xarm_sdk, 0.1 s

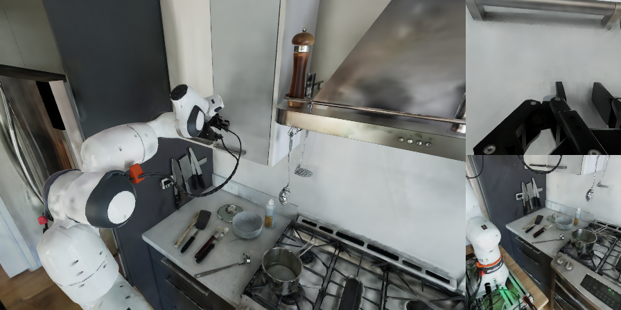R 660 214 633, 77 15 -62, -19 98 0, 36. Camera -64 -490 988, 67 60 -44, 66 -75 0
arm.set_servo_cartesian([659.9, 214.0, 633.4, -179.9, 51.7, -169.1])
arm.set_gripper_position(345)

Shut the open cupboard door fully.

arm.set_servo_cartesian([627.7, 209.9, 615.6, -179.9, 51.7, -169.4])
arm.set_gripper_position(460)
